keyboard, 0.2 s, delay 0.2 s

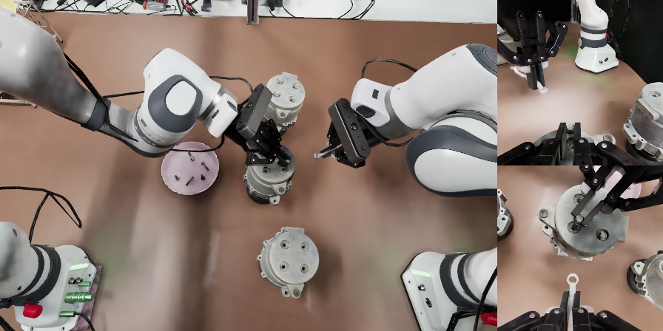R 204 608 279, -37 93 3, -32 -15 94, 7. L 94 608 259, 76 53 -37, -38 -10 -92, 13. Camera 838, 2 93 37, 100 -2 0

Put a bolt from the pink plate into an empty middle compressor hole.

R> x7 L> f3 s1 x13
